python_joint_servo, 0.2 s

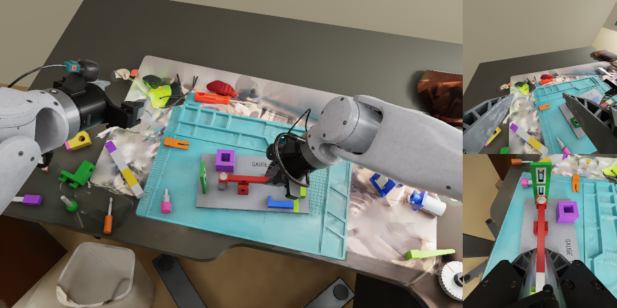R joints -5 -61 -23 -81 51 20 42, 421 14 66, -6 50 -86, 99 10 -1, 12. L joints 109 -21 -114 -125 -82 51 12, 452 290 266, 76 -22 -60, -30 -95 -2, 83. Camera 83 40 790, 47 7 -88, 16 -99 0
right.servo_j([-0.089, -1.061, -0.405, -1.406, 0.885, 0.347, 0.732])
right.gripper.move(0.012)
left.servo_j([1.909, -0.363, -1.987, -2.183, -1.425, 0.881, 0.214])
left.gripper.move(0.083)

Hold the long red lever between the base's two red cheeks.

right.servo_j([-0.101, -1.067, -0.408, -1.394, 0.881, 0.338, 0.730])
right.gripper.move(0.000)
